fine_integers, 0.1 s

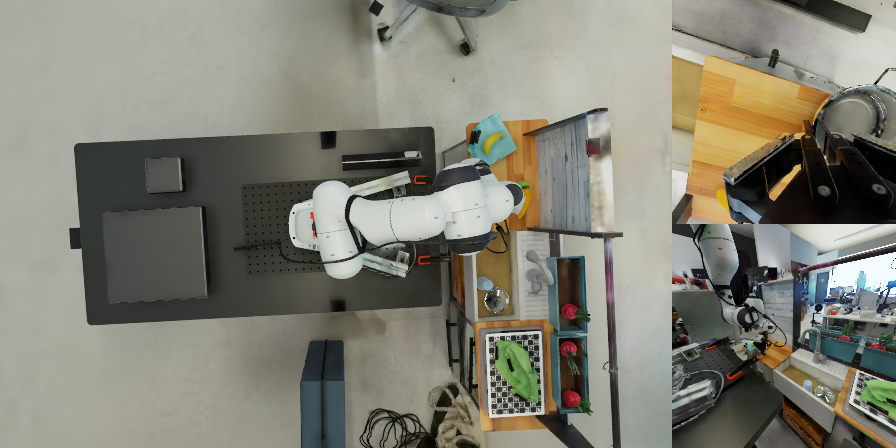R 512 90 27, 0 1 -100, -36 93 1, 7. Camera 12 62 2009, -1 -3 -100, 100 -1 -1
51172,8962,2732,5701,-30880,-122,746

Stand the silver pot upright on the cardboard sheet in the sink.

51201,8968,2726,5702,-30884,-122,0
